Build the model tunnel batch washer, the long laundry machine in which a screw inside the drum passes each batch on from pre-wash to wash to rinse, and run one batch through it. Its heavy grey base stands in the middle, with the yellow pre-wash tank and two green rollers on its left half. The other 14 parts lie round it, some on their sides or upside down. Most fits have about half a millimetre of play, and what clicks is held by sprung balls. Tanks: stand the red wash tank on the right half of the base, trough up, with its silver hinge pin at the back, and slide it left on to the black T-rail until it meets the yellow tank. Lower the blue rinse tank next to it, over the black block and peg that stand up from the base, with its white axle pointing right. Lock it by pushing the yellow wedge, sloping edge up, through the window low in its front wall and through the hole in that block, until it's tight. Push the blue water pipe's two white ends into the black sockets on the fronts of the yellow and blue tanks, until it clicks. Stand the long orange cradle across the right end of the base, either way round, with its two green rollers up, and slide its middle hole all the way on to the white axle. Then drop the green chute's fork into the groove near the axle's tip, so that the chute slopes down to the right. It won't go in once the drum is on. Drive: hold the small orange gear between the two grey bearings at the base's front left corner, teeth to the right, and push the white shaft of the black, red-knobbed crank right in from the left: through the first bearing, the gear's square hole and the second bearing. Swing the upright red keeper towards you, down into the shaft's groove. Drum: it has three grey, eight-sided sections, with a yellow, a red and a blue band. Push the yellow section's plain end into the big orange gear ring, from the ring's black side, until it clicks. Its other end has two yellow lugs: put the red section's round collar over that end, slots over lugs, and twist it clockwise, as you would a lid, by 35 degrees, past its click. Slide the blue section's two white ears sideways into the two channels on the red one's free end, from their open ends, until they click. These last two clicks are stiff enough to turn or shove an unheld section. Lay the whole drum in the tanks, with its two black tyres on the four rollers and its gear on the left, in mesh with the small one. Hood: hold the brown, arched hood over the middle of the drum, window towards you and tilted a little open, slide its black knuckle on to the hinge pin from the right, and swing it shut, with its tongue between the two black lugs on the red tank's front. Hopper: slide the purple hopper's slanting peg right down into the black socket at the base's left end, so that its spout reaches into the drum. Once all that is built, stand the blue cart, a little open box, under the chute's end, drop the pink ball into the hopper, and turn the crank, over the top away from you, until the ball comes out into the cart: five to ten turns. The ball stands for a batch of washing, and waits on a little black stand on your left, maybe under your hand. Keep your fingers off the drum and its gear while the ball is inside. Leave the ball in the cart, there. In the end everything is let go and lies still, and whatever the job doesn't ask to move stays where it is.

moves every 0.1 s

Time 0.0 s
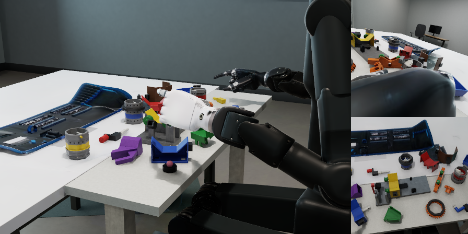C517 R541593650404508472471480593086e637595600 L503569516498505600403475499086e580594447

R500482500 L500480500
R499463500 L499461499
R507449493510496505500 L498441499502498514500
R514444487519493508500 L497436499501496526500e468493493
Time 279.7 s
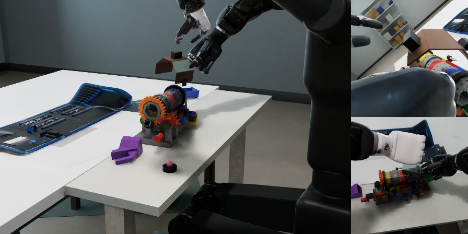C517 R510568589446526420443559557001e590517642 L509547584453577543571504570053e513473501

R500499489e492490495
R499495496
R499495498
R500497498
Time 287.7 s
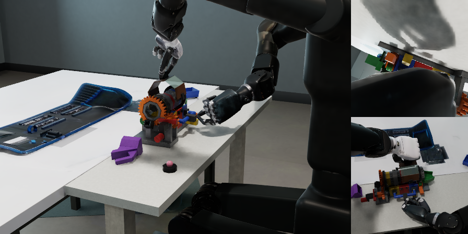C517 R517603579422545544470535411000e581547629 L492574591470595510536502593030e504497513

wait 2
L501503499
L501505498
L502507497
L502507496499501499490
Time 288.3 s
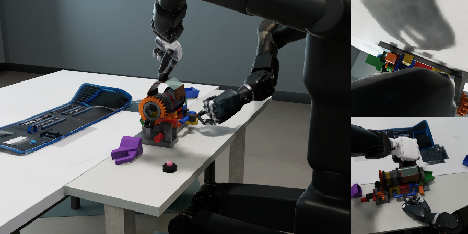C517 R517603579422545544470535411000e581547629 L492575591469595510536502593030e504498513

L501505497
L501502498
L501502496
L500501493
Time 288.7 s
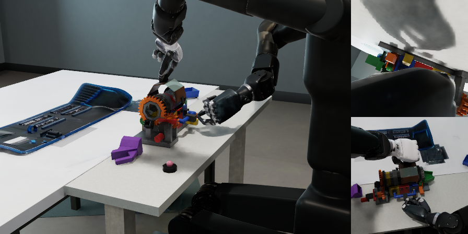C517 R517603579422545544470535411000e581547629 L492576590470595510537502593030e504499513

L500501493
L498500494
L499500496
L499500496
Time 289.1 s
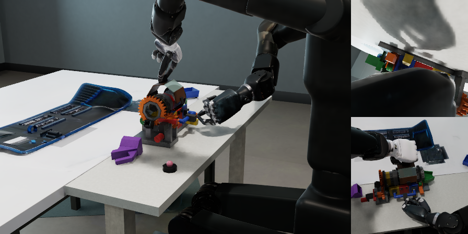C517 R517603579422545544470535411000e581547629 L491576589470595510537502593030e504498512

L499500494
L498498493
L499499495
L499499497
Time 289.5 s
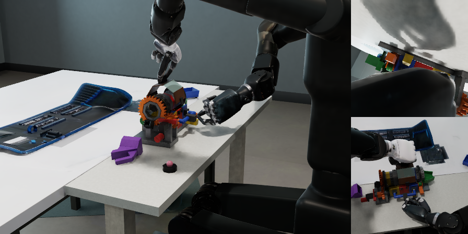C517 R517603579422545544470535411000e581547629 L491576588470595510537502593030e503498511

L500500498
L500500498
L501500498
L501500498
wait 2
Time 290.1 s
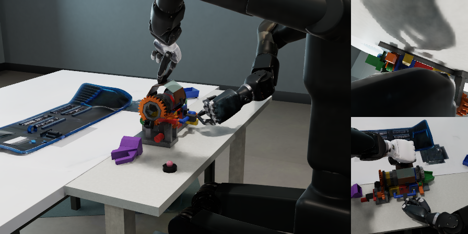C517 R517603579422545544470535411000e581547629 L491576587470595510537502593030e503498510

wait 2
L499500497
L498499495
L497499494
L498500493
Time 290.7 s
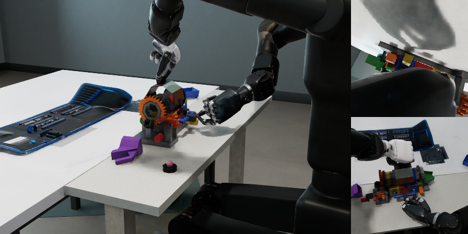C517 R517603579422545544470535411000e581547629 L490576585470595509537502593030e503498509

L498501493
L498501493
L499501496
hold
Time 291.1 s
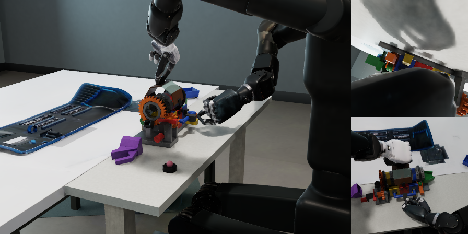C517 R517603579422545544470535411000e581547629 L490576584470595510537502593030e502498507

hold
hold
L502502498501500505490
L503504497502499509490
L505504496503499508490
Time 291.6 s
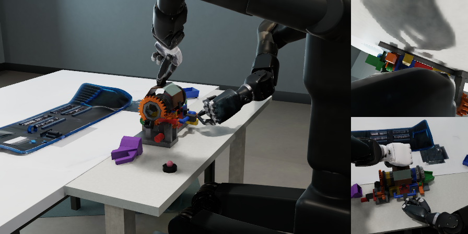C517 R517603579422545544470535411000e581547629 L491577583464592513537502593030e502498507

L505505496503500507490
L502503497501500504490
L502502499501499504490
L503501500503499505490
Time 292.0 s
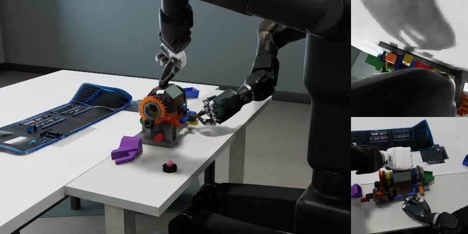C517 R517603579422545544470535411000e581547629 L492578583458589515537502593030e502498506

L503503499503499506490e495511493
L503504499502500506490e494514492
L502503498502499503490
L502504498501499502490
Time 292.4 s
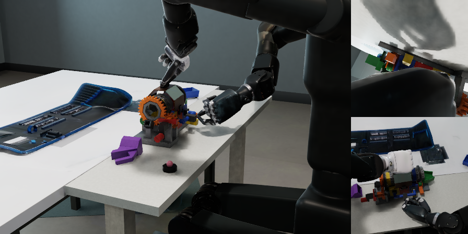C517 R517603579422545544470535411000e581547629 L493578582450585518537502593030e501501504

L502503499
L501502499e497507495
Le497507495
hold
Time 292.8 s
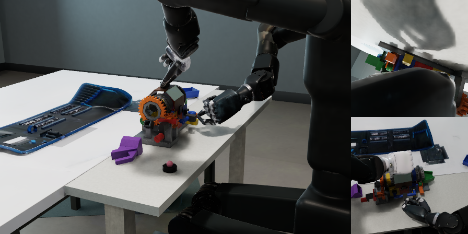C517 R517603579422545544470535411000e581547629 L493578582450584519537501593030e500503503

hold
hold
hold
L500501500500500500519
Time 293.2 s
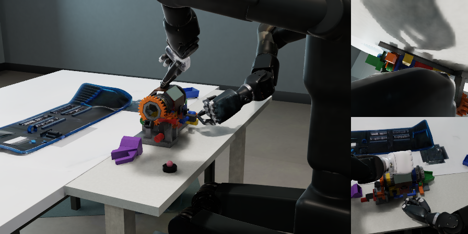C517 R517603579422545544470535411000e581547629 L493578582450584519536501593030e500503503

L500501500500500500519
L500501500500500500514
hold
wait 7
R497500501
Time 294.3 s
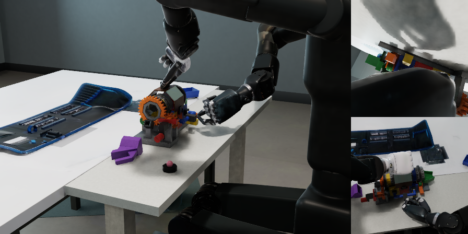C517 R517603579422545544470535411000e582547629 L493579582450584518537502593039e500503503

R495499503
R494499504e508507504
R493499505e511510504
R494501506
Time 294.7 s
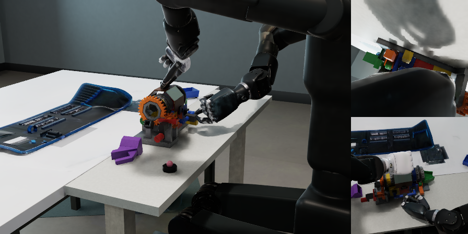C517 R514603580422545543471535411000e583548630 L493579582450584518537502593039e500503503

R496503505
R497501503
R497500503
R497500503e503504500
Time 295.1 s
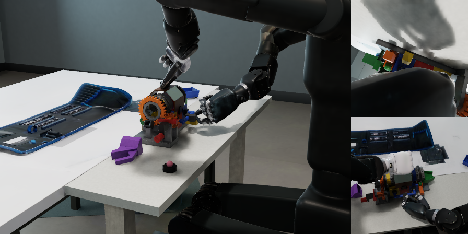C517 R514603580422545543472535411000e584549630 L493579582450584518537502593039e500503503

R498500502
R498500503
R498500502
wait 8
R499500501
R498500502
R498500502
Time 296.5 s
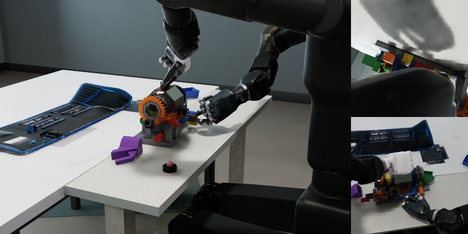C517 R514604580422546543471535411000e585550630 L493579582450584518537502593039e500503503

R498500501
R498499501
R498499502
R498499502
R498499502
R498499502
R498499502
R498499501
R498499502
R498499502
R498499502
R498499501
R506499498 L509484497
R515499496501500501500 L517469494
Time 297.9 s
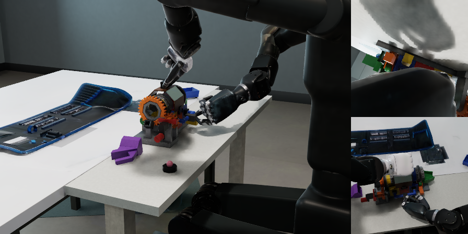C517 R514603581422544544470536412000e585551630 L496577581451585517537503593039e500502501

R519507494 L513464481502495491500
R521516491 L504467469503489483500e495493446
R514522494498499498500e516522498 L488484458504481477528e493510436
R507522496498498498500e515521498 L478499454505475473528
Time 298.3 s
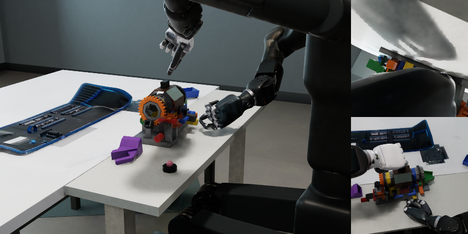C517 R518608580422543545470537412000e588555630 L497566570471594515519491598057e499499485

R501514499 L476512453505473472514
R499507499498500498500 L476514456506473473500
R499501496 L476517458507472474500
R500499495 L475518458508471475500
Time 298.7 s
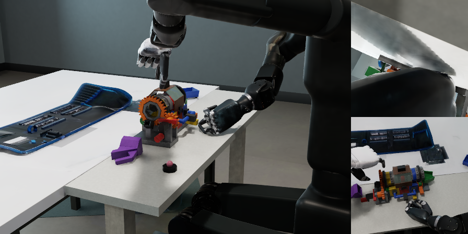C517 R518612582423544546469537412000e591558629 L489571555503598519476483596064e500506467

R502499493498498500500 L476521458508470477500
R502499493498498500500e505505500 L475523457508469478500
R503499493e506506500 L476525458509469478500
R503499494 L476526458509468479500
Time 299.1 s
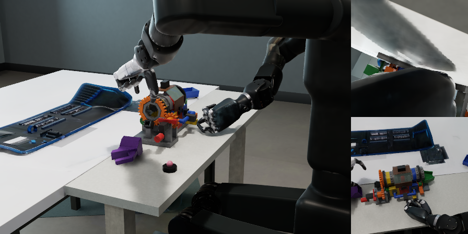C517 R517611582423544545469536412000e591558629 L479577541523590538434485574064e503514454

R504501496 L477530458508467481500
R502500497 L478533459507467482500
R501499498 L481541465506469484500
L484547470504470485500
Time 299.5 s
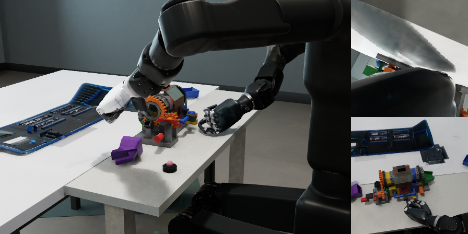C517 R517611581422545544470536411000e591559629 L469588527520578559407498536064e505521448

L495544491501483490500e494519512
L506537512499496496500e489515524
L507518516
L503503512
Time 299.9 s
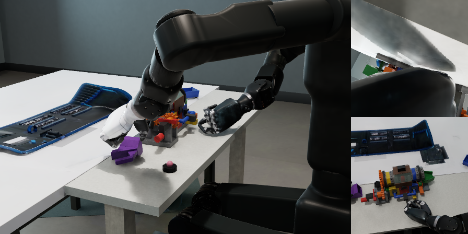C517 R517611581422545544470536411000e591559629 L470601528521577560404504527064e503527453

L499499503
hold
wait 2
R497500501
R494499503
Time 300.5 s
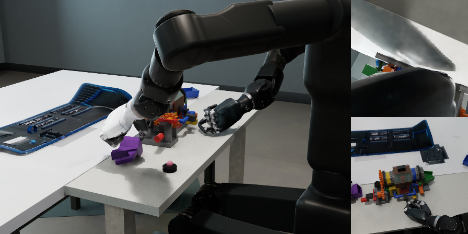C517 R517611580422545543471535411000e591559629 L469600528520577560404504527064e503527453

R493498503
R494498504
R494497504
R494496504
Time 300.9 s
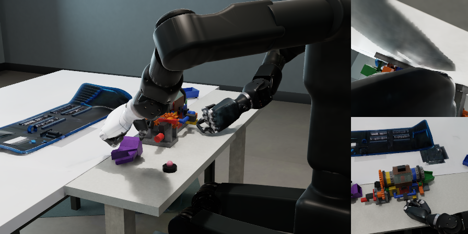C517 R516611581422546543471535411000e591558629 L469600528520577560404504527064e503527453

R494495504
R495496504
R495496504
R495497504
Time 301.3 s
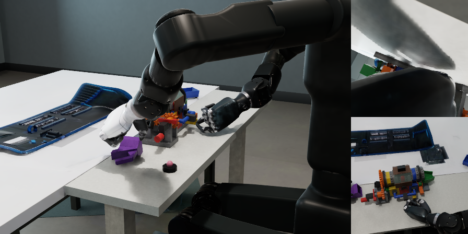C517 R516610581422546543472535411000e591557630 L469600528520577560404504527064e503527453

R495497504
R496497504
R497497503
R497498503
R497498503
R497498503
R497498503
R497498503
R497498503
R498498503
R497498503
R497498503
R498498503
R498498503 L501504503
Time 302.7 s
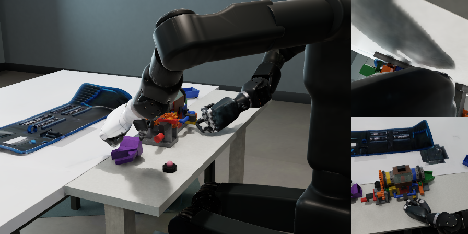C517 R516610581422546542472535411000e591557630 L469600528520577560404504527064e503527453

R497498503 L501507506
R497498503 L503509507
R498498503 L504509507e495499513
R498498503 L503507504e495495512
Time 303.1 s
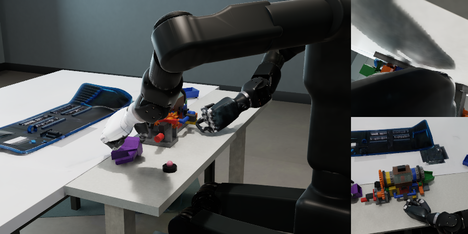C517 R516610581422546542472535411000e591557630 L470604530520577561404504526064e502528456

R498498503 L502505505
R498498503 L500502508
R498498503 L502505507
R497498503 L503505505e496498511
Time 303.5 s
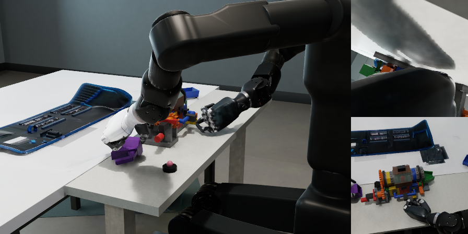C517 R516610581422546542472535411000e591557630 L470605532520577561404504526064e501528459

R497498503 L502503502e497496509
R498498503 L501500502
R498498503 L499498503501501501460
R498498503 L500500502500501500460
